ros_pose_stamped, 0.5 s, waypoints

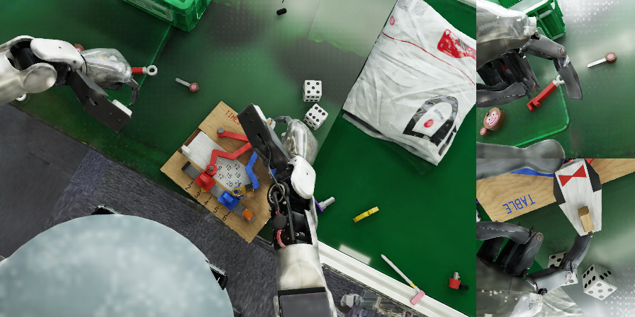R 490 18 90, 6 58 -82, 99 -16 -4, 55, tips 96 89 104, 40 159 136, 15 103 70, -4 109 76, -20 104 68. L 376 313 165, -26 -17 -95, -89 43 17, 38, tips 96 -103 97, 41 -149 134, 15 -102 70, -3 -112 70, -17 -107 70. Camera 141 -94 1157, 24 13 -96, 47 -88 0
right_pose: {position: {x: 0.4899, y: 0.0178, z: 0.0898}, orientation: {x: -0.731, y: -0.611, z: -0.218, w: 0.211}}
right_gripper: {position: 0.0546}
right_thumb: {thumb_x: 0.0959, thumb_y: 0.0887, thumb_z: 0.1040}
right_index: {index_x: 0.0395, index_y: 0.1594, index_z: 0.1363}
right_middle: {middle_x: 0.0148, middle_y: 0.1032, middle_z: 0.0696}
right_ring: {ring_x: -0.0036, ring_y: 0.1087, ring_z: 0.0762}
right_little: {little_x: -0.0196, little_y: 0.1044, little_z: 0.0681}
left_pose: {position: {x: 0.3761, y: 0.3128, z: 0.1646}, orientation: {x: 0.534, y: -0.831, z: -0.001, w: 0.158}}
left_gripper: {position: 0.0381}
left_thumb: {thumb_x: 0.0957, thumb_y: -0.1026, thumb_z: 0.0966}
left_index: {index_x: 0.0409, index_y: -0.1493, index_z: 0.1345}
left_middle: {middle_x: 0.0152, middle_y: -0.1016, middle_z: 0.0700}
left_ring: {ring_x: -0.0026, ring_y: -0.1120, ring_z: 0.0702}
left_little: {little_x: -0.0170, little_y: -0.1070, little_z: 0.0700}

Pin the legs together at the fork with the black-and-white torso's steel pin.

right_pose: {position: {x: 0.4902, y: 0.0184, z: 0.0860}, orientation: {x: -0.730, y: -0.611, z: -0.220, w: 0.211}}
right_gripper: {position: 0.0094}
right_thumb: {thumb_x: 0.0959, thumb_y: 0.0886, thumb_z: 0.1040}
right_middle: {middle_x: 0.0148, middle_y: 0.1032, middle_z: 0.0697}
left_pose: {position: {x: 0.3762, y: 0.3127, z: 0.1647}, orientation: {x: 0.533, y: -0.831, z: -0.002, w: 0.158}}
left_gripper: {position: 0.0426}
left_thumb: {thumb_x: 0.0955, thumb_y: -0.1031, thumb_z: 0.0966}
left_index: {index_x: 0.0409, index_y: -0.1492, index_z: 0.1345}
left_middle: {middle_x: 0.0152, middle_y: -0.1016, middle_z: 0.0701}
